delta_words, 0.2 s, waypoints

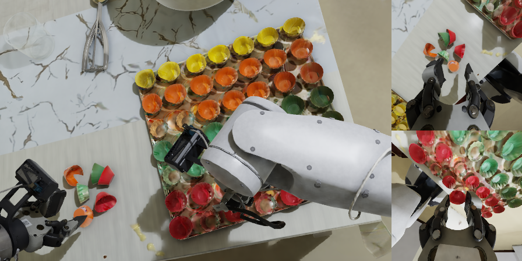R -129 781 151, -19 98 -3, 54 13 83, 36. L -461 802 134, 35 83 44, 77 1 -63, 45. Camera 874, -25 92 31, 96 27 0

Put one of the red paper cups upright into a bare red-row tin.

R right 20 down 32 near 10 tipaway 2 ccw 4 tipright 5 close 1 L left 14 down 30 near 4 tipnear 4 ccw 4 tipleft 2 close 1
